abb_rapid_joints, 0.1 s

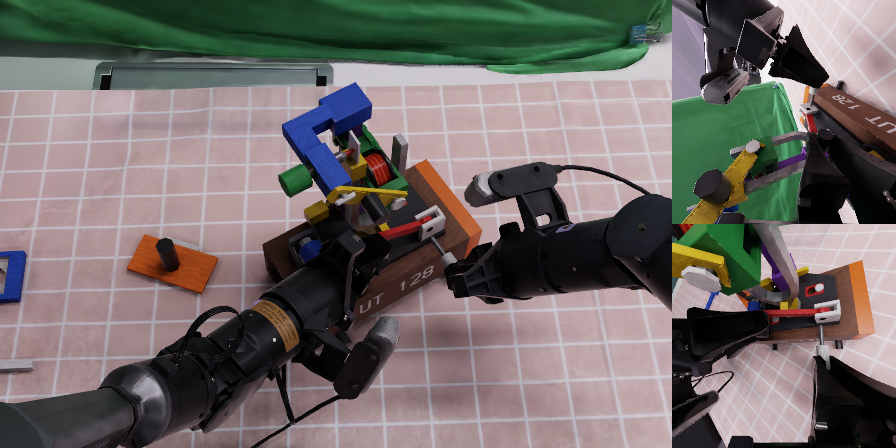R joints 11 105 -66 50 41 -48, 382 -98 94, 26 57 -78, 48 -78 -41, 12. L joints -38 105 -48 8 -33 89, 384 -11 122, 69 -63 -36, -20 31 -93, 15. Camera -1 14 861, 49 1 -87, 3 -100 0
T_ROB_R: MoveAbsJ [10.6,104.8,-65.6,50.4,41.1,-48.4], vmax, fine, tool0;
T_ROB_R: g_MoveTo 12.1;
T_ROB_L: MoveAbsJ [-37.7,105.0,-48.3,8.0,-33.5,89.1], vmax, fine, tool0;
T_ROB_L: g_MoveTo 14.8;

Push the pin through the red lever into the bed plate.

T_ROB_R: MoveAbsJ [10.7,104.7,-66.1,49.8,40.9,-48.0], vmax, fine, tool0;
T_ROB_R: g_MoveTo 0.0;
T_ROB_L: g_MoveTo 0.0;
